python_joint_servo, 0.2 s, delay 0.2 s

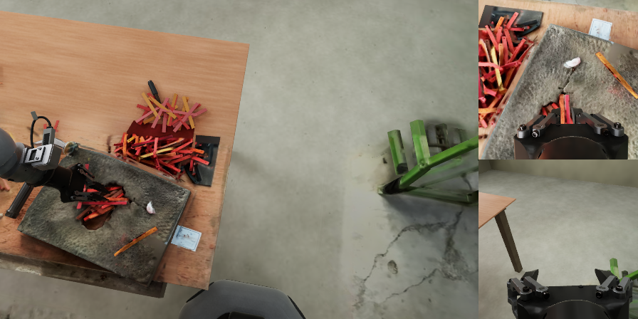R joints -132 51 108 122 51 -34 -54, 294 -448 247, 75 30 -59, 37 -93 0, 90. L joints 137 -5 -86 -97 -24 4 68, 322 409 63, 2 -42 -91, -99 -16 6, 17. Camera 161 41 876, 36 6 -93, 16 -99 0
right.servo_j([-2.304, 0.890, 1.889, 2.132, 0.889, -0.599, -0.941])
right.gripper.move(0.090)
left.servo_j([2.386, -0.084, -1.502, -1.696, -0.414, 0.070, 1.181])
left.gripper.move(0.017)

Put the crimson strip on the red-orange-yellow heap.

left.servo_j([2.389, -0.093, -1.500, -1.704, -0.406, 0.061, 1.184])
left.gripper.move(0.018)
